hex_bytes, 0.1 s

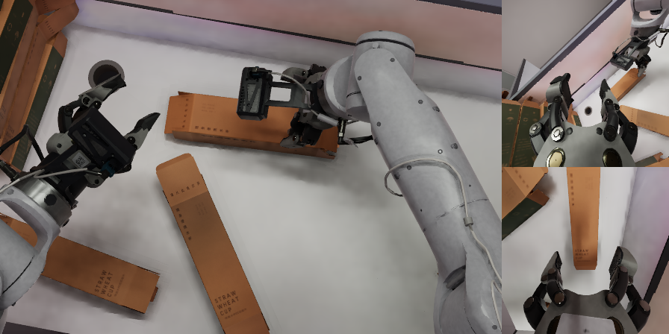R 58 1175 319, -42 91 6, 14 -1 99, 93. L -142 948 273, 58 21 79, 65 46 -60, 51. Camera 1293, 0 98 20, 100 0 0

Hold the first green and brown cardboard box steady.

8287F98A07FB8067EB461800800800800800800955
